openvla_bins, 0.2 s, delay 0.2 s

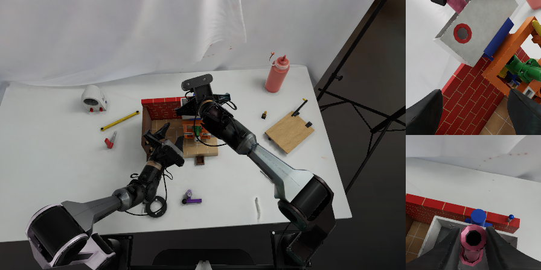R -17 -116 783, -23 -36 90, 95 -29 12, 23. L -98 -7 823, 33 -74 59, 62 64 46, 61. Camera 940, -1 -42 -91

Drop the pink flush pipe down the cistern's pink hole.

129 128 128 127 129 128 0 128 128 128 128 128 128 158
